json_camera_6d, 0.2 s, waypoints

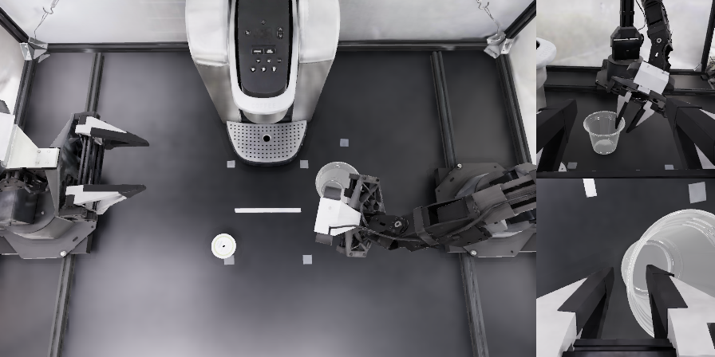R 142 53 728, -38 -13 92, 16 -98 -7, 23. L -181 -17 497, 100 -4 -4, 2 95 -31, 61. Camera 785, -1 -28 -96
{"right": {"position": [0.142, 0.053, 0.728], "rotation": [-0.911, -0.119, -0.395, 0.161, -0.984, -0.075], "gripper": 0.023}, "left": {"position": [-0.181, -0.017, 0.497], "rotation": [-0.051, -0.310, -0.950, 0.023, 0.950, -0.311], "gripper": 0.061}}

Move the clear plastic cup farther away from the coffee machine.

{"right": {"position": [0.143, 0.053, 0.728], "rotation": [-0.911, -0.115, -0.395, 0.156, -0.985, -0.073], "gripper": 0.003}, "left": {"position": [-0.181, -0.017, 0.497], "rotation": [-0.051, -0.309, -0.950, 0.023, 0.950, -0.310], "gripper": 0.061}}
